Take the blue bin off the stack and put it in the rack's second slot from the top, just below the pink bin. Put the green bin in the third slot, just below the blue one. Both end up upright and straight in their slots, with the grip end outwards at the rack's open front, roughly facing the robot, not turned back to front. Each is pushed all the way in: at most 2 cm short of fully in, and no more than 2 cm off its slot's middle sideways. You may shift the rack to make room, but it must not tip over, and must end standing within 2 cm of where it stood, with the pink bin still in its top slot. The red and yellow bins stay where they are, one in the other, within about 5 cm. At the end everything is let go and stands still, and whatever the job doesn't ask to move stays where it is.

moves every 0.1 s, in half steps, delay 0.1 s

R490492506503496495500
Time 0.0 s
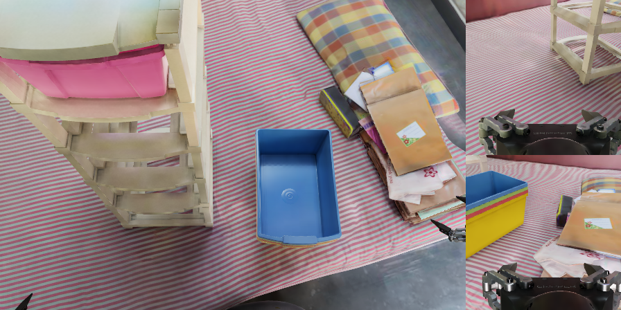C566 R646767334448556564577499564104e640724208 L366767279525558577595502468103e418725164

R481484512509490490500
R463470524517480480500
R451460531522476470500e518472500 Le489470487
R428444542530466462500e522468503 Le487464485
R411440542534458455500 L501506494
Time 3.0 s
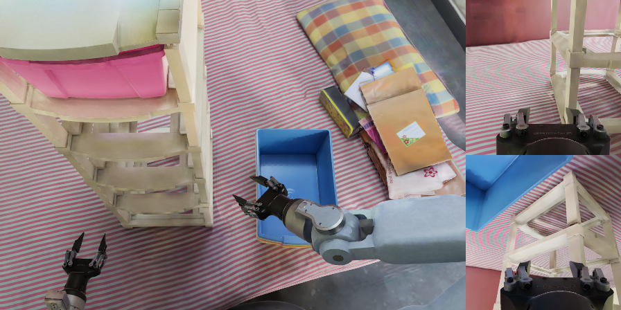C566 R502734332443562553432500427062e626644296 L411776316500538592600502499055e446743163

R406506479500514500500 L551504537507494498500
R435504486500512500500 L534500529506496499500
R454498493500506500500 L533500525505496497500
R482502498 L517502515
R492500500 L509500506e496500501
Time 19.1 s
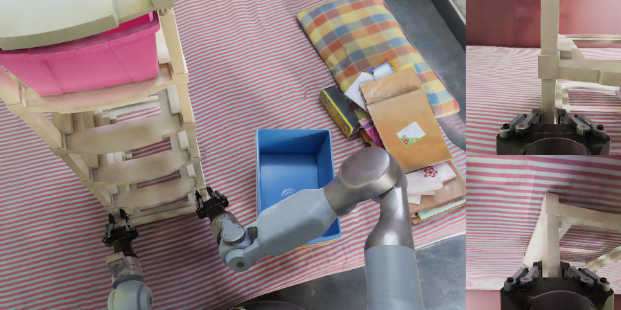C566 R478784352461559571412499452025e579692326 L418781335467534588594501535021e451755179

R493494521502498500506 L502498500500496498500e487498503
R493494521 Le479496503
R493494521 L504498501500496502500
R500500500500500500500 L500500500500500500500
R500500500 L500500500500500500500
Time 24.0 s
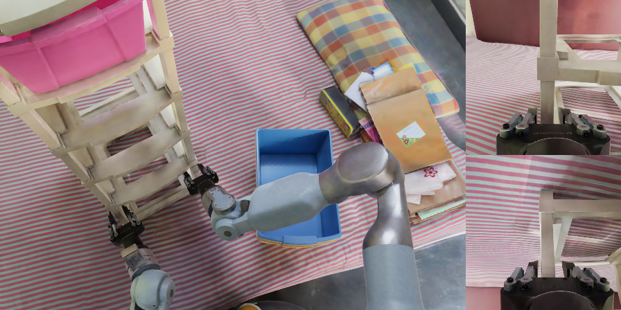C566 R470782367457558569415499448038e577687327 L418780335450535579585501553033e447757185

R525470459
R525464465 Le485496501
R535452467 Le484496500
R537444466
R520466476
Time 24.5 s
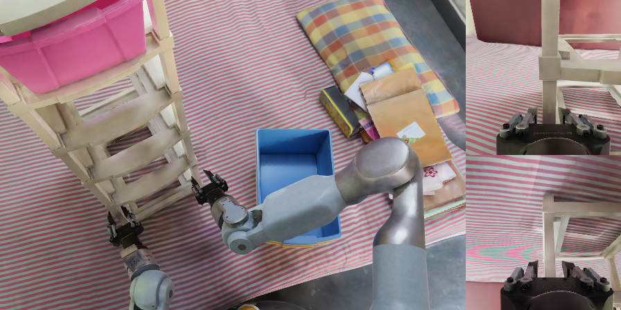C566 R478772357458558569415500448038e583680326 L417780334450535579585501553033e445757185

R519462482498502500500
R531448481498506500500
R532432479
R518460484
R527462490498504501500
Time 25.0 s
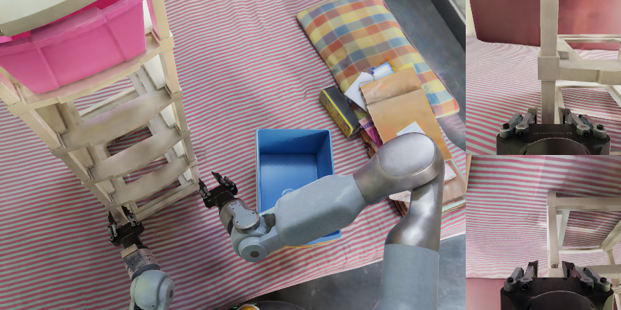C566 R484760352459559570414499450038e591673325 L417780335450535579585501553033e445757185

R544454488498508501500
R546442489500508502500
R554458489498506501500
R565468497498508501500
R570474499496510501500
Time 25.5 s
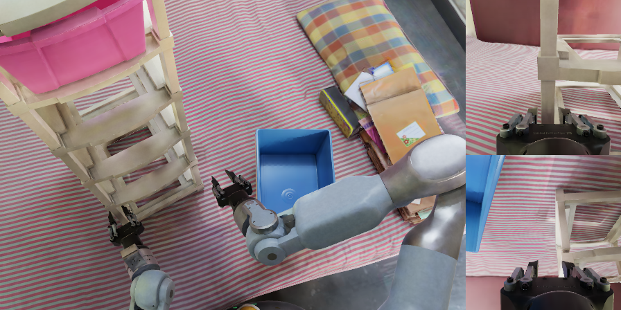C566 R495750349462560571411497455038e602667321 L417780335450535579585501553033e445757186

R570480499496510501500
R574482502498510501500
R574486500496510501500
R548492499498506500500e540484473
R547492501498506500500e540486471 Le490496500
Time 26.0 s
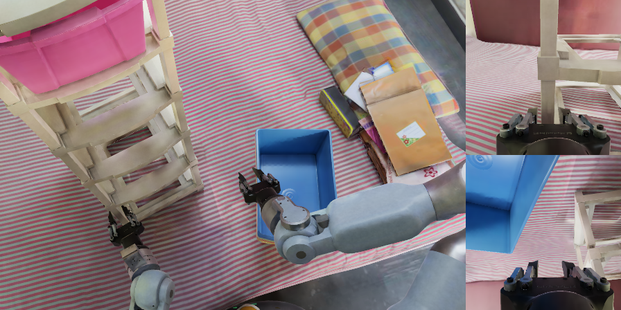C566 R512745350468562571407494463038e619664312 L417780335450535579585501553033e445757186

R564492501496510501500 Le489496501
R577490505496512501500
R545494501498506501500
R547496501498508501493
R564498499496510501493
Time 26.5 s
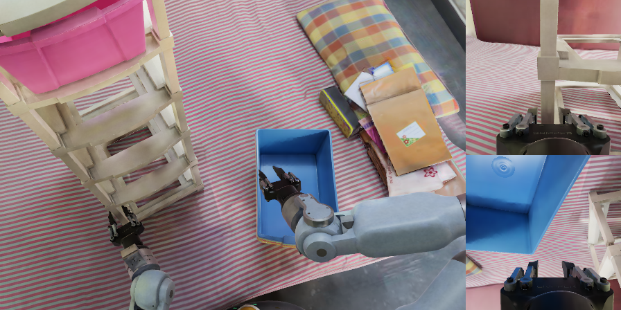C566 R527743350472564572405492470036e632663300 L417780335450535579585501553033e443756186

R578498501496512501495
R548498499498508501500
R546502499498508501500
R562508499496510501500
R577510498496512501500
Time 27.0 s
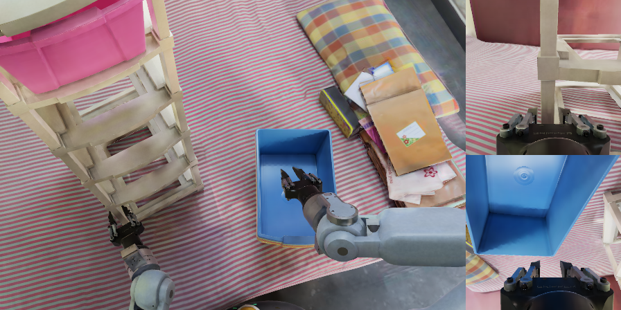C566 R540743350477566572403491477032e643666289 L417780335450535579585501553033e443756186

R546504499498508501500
R544510496498508501500
R561516496496510501500
R576522494493512502500
R546510499498508501500
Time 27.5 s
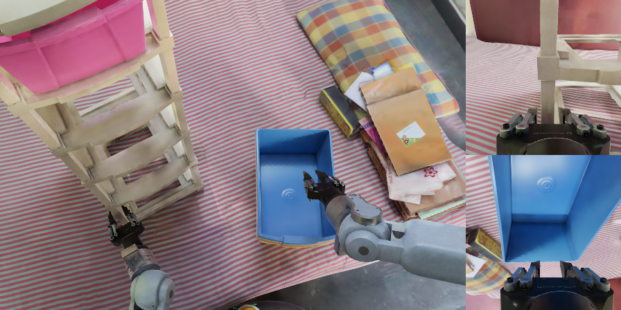C566 R557746350482568571402489486032e653673271 L417780335450535579585501553033e443756186

R544516498498508501500
R556526497498510501500
R567534494496514501500
R545524495496508501500
R530526497496506501500
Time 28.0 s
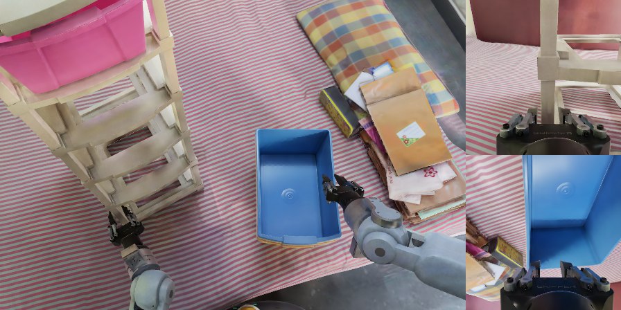C566 R569751349486570570401487493032e657679257 L417780335450535579585501553033e443756186

R525532498498506501500
R526534496498506501500
R522530495
R517524498498504500500
R515520498
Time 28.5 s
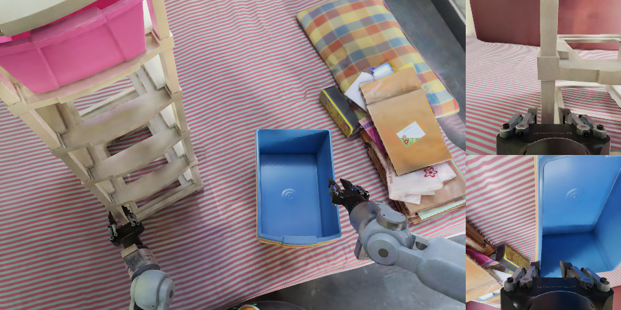C566 R573757349488570570401486497032e658680254 L417780335450535579585501553033e443756186

R513516499
R509516498
R509518498498504500500
R509518498
R507514498
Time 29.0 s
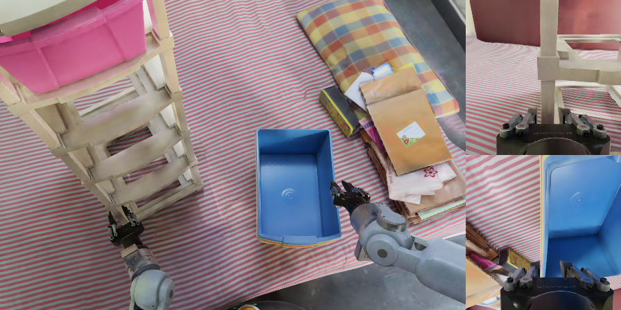C566 R575761349489571570401487498032e658680254 L417780335450535579585501553033e443756186

R504508499
R502504499
R502504499
R502504499
R502504499
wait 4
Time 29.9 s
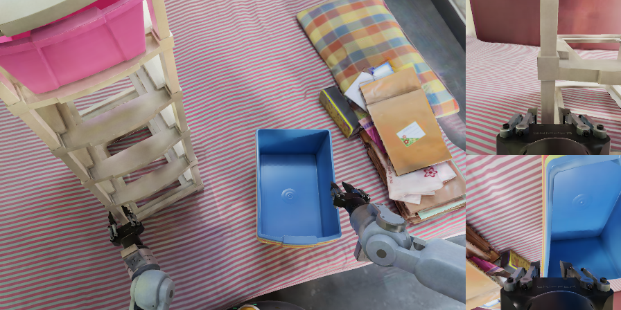C566 R575762349490571570401487499032e658680255 L417780335450535579585501553033e443756186

hold
R501502502
R501506504
R501516511
R501524513
R503530511
R502530509
R501518504
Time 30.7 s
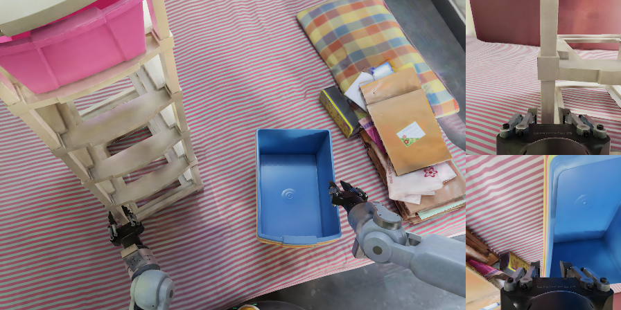C566 R575768351490571570401487499032e657678260 L417780335450535579585501553033e443756186

R502510500
R500510500
R500508500498500500468
R500502500498500500468
R500498502500500500479
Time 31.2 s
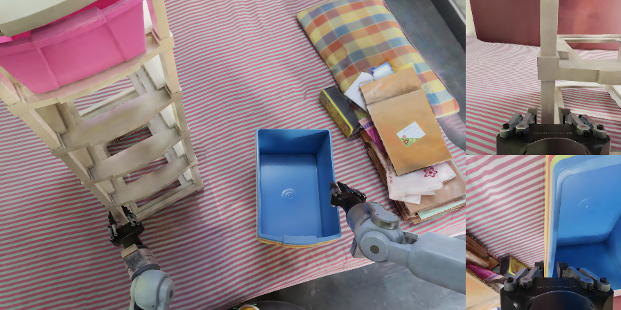C566 R575770351490572569401487499014e656677262 L417780335450535579585501553033e443756186

R500498502500500500493
R500498502500500500492
R501498502500500500492
R501494502
R501492502
R500486502
R500480502
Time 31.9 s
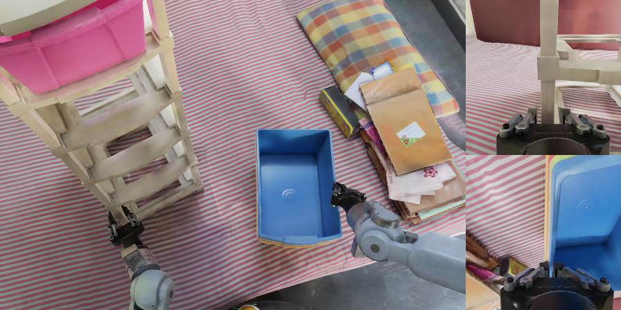C566 R575770351490572568401487499008e656678262 L417780335450535579585501553033e443756186

R499472504
R499468504
R497476505
R497486505
R497492503
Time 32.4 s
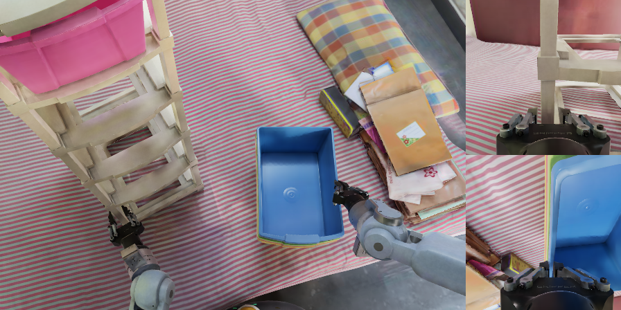C566 R576766351490572568401487499008e657678259 L417780335450535579585501553033e443756186

R497492503
R497494503
R497494503
R499494504
R499494504
R499494504
R497494503
R497494503
R499494504
R500494502
R498494501
R497494503
R497494503
R499494504
R499494504
R497494503
R498494501
R500494502
R497494503
R497496503
R499496504
R500496502
R500496502
R497488503
R497480503504500501492
R497458503
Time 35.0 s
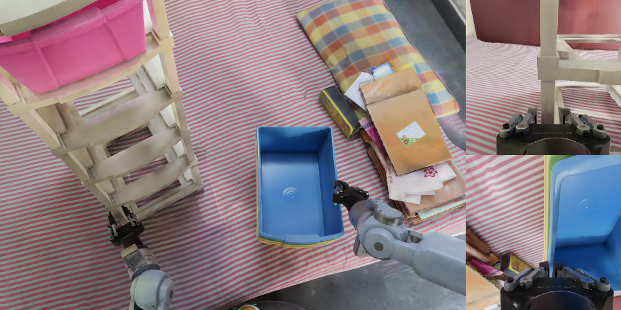C566 R576764351490572569401487499008e657679258 L417780335450535579585501553033e443756186

R498444501
R495418505
R495402505
R495386505
R497378505
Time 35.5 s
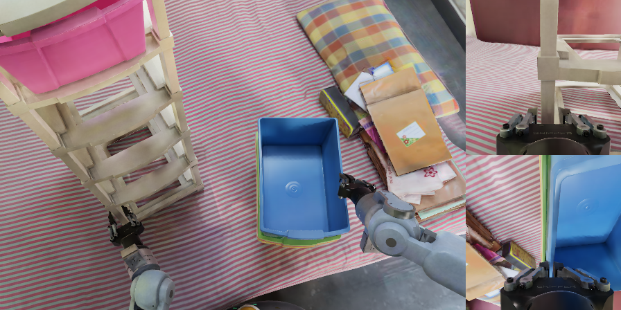C566 R576748351490573568401487499008e658682252 L417780335450535579585501553033e443756186

R491376504504496499492
R485378502504490499492
R473382493506486501492
R468384488506486501492
R459388482504484499492
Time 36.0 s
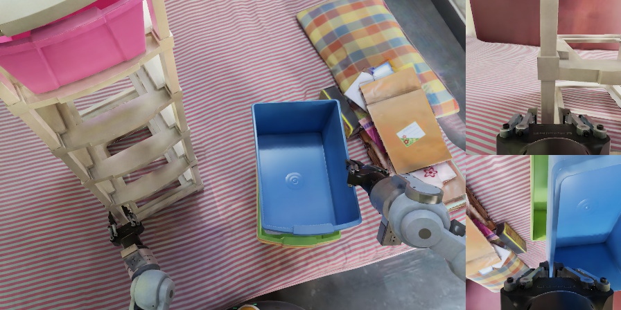C566 R571721348485573567401487492008e658683252 L417780335450535579585501553033e443756186

R454392478504482499492
R450398475506480501492
R447402472506482501492
R442406469504482499492
R438408468504482499492
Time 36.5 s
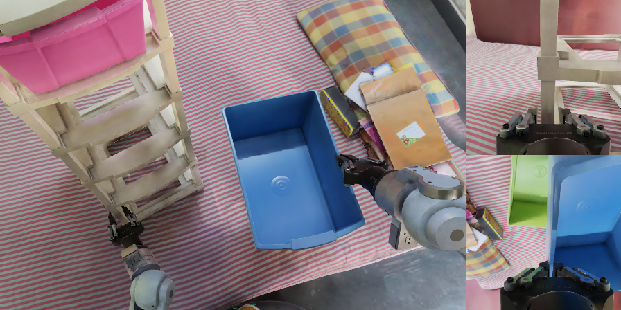C566 R558697340473572564404487475008e656674261 L417780335450535579585501553033e443756186

R436410468504482501492
R433412469502484500492
R429416470502486500492
R427418470504486501492e465406516
R425420471504488501492e459402506
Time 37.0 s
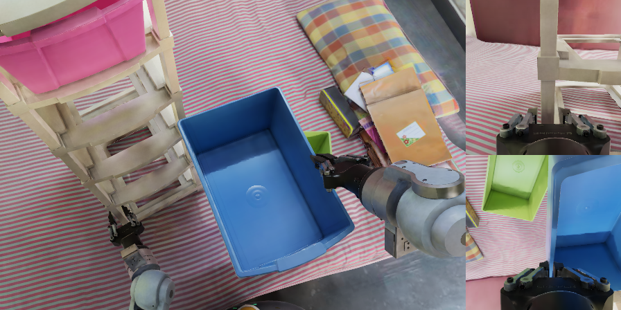C566 R540677330464572559409487460008e649654271 L417780335450535579585501553033e443756186

R424422475502490500492
R419424476502492500492
R417424477501494502492
R415424477501494502492e436408492
R415424479e432410483
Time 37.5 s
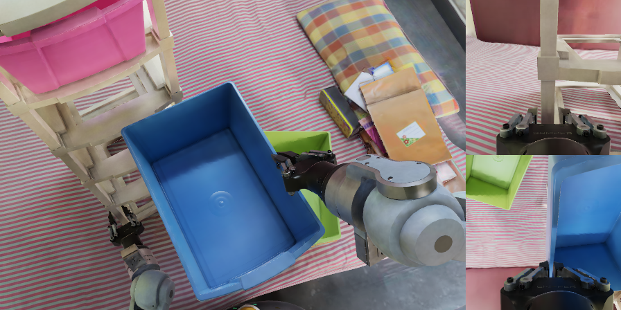C566 R519659323459572556413488452008e635631274 L417780335450535579585501553033e443756186

R421428485502498500492
R423436485
R437446487501498502492
R449452489e458460479
R467468494e473470477
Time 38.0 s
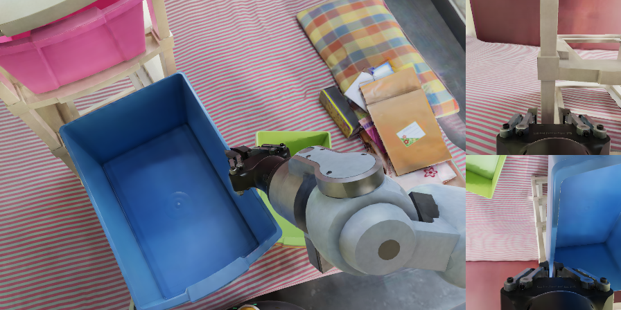C566 R499644318457571555414488450008e619614272 L417780335450535579585501553033e443756186

R480478497500498502492
R494488501
R498494500
hold
hold
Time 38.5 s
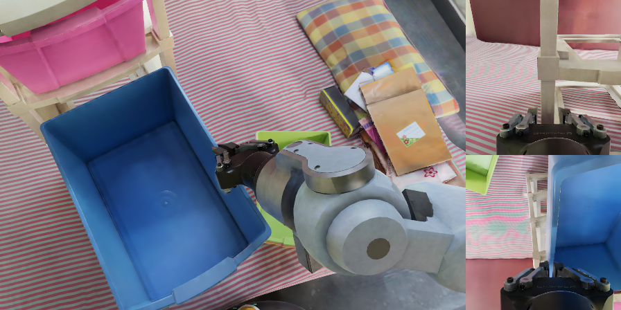C566 R496641318456571555415487449008e616610270 L417780335450535579585501553033e443756186

R498504501
R499508504498500500492
R496506509
R493502513
R496498509
R496498509e496494491
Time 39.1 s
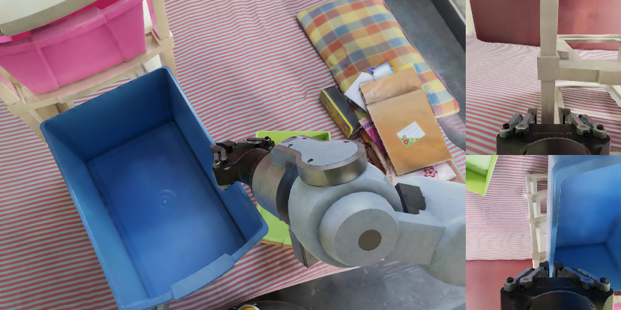C566 R495642319457572554415487449008e615610271 L417780335450535579585501553033e443756186

R493498511e494492490
R495496513
R493494511
R493494513
R493496513
